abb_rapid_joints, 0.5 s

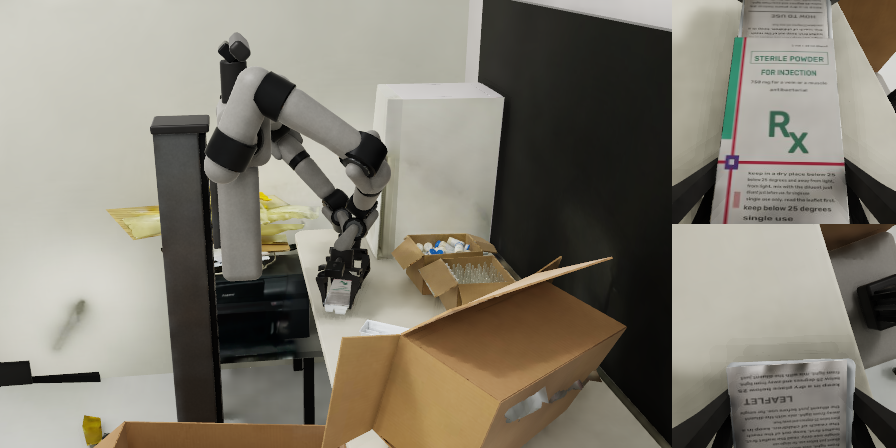R joints -63 5 -106 -85 -78 -66 -34, 212 -44 29, -14 -30 -95, -94 34 3, 63. L joints -19 63 -61 -103 2 -15 -46, 256 89 19, -22 -71 -67, -96 29 0, 70. Camera -59 -1743 866, 15 93 -34, 99 -16 0
T_ROB_R: MoveAbsJ [-62.7,5.3,-105.6,-85.4,-77.8,-66.5,-33.7], vmax, fine, tool0;
T_ROB_R: g_MoveTo 62.7;
T_ROB_L: MoveAbsJ [-19.4,63.2,-61.0,-103.4,1.9,-14.7,-46.0], vmax, fine, tool0;
T_ROB_L: g_MoveTo 69.6;

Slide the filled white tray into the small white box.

T_ROB_R: MoveAbsJ [-61.8,2.8,-105.0,-82.8,-78.5,-67.8,-33.1], vmax, fine, tool0;
T_ROB_R: g_MoveTo 58.5;
T_ROB_L: g_MoveTo 66.8;
